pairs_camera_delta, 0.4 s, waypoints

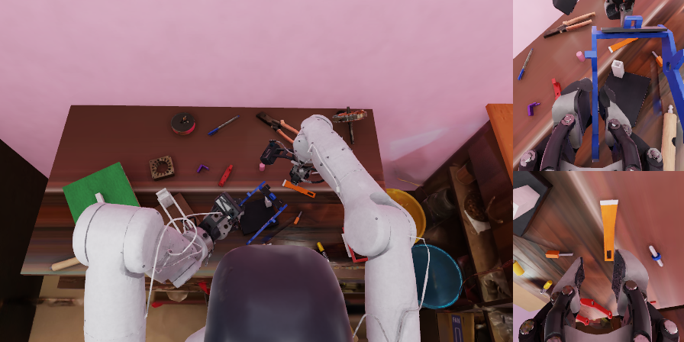R 130 26 1128, -9 47 88, 46 -76 46, 33. L -51 101 1008, 59 -49 65, 68 73 -7, 6. Camera 1111, 1 -45 -90

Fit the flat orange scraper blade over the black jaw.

R: position x=+11 y=-2 z=+26 rotation rx=+2.6 ry=+3.1 rz=-3.9 grip=-1 | L: grip=-6
